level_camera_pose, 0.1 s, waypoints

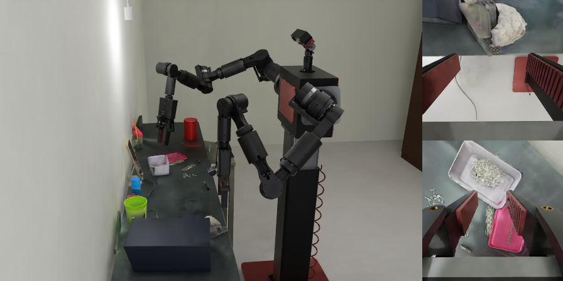R -239 702 1904, -15 97 -18, -72 2 69, 41. L 42 718 1316, -1 100 -2, -9 2 100, 86. Camera 839, 0 34 94, 100 0 0
R440675726485597482428502569041 L510679579499600498491502600086

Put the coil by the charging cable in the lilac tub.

R444671734485598485427500569042 L510679579499600498491501600086
